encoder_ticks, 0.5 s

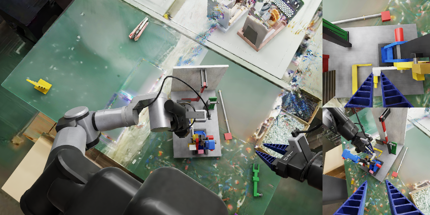R joints -86 -92 88 -96 25 -57 24, 377 -192 305, 8 77 -63, 91 -32 -28, 40. L joints -31 33 -34 -110 40 76 95, 373 47 86, 28 -40 -87, -83 -56 -1, 16. Camera 118 25 1130, 24 15 -96, 53 -85 0
1075,997,3051,955,2331,1397,2320,40,1699,2421,1656,801,2506,2915,3126,16

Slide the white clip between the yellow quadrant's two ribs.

1075,997,3051,955,2331,1397,2320,40,1704,2419,1650,789,2499,2919,3116,0
